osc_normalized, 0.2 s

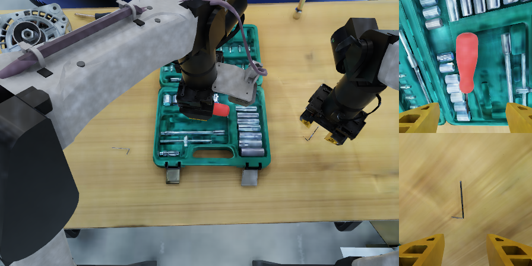R 299 -245 57, 1 -3 -100, -67 -74 2, 35. L 349 0 111, 12 -8 -99, -97 18 -13, 57. Camera 67 2 578, 40 1 -92, 0 -100 -1

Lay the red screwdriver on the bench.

[0.012, -0.004, 0.006, -0.001, -0.011, -0.001, 0.27, 0.000, 0.000, 0.000, 0.000, 0.000, 0.000, -0.19]
